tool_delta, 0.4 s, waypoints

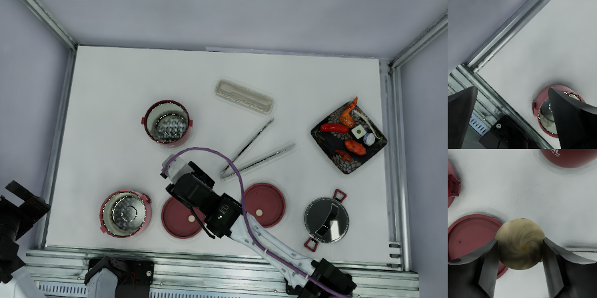R -103 882 84, -52 72 46, 66 0 75, 50. L -489 753 2, -43 77 47, 73 0 68, 89. Camera 1009, 0 98 21, 100 0 0

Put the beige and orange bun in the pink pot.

R592345543524511477459 L500500500500500500501
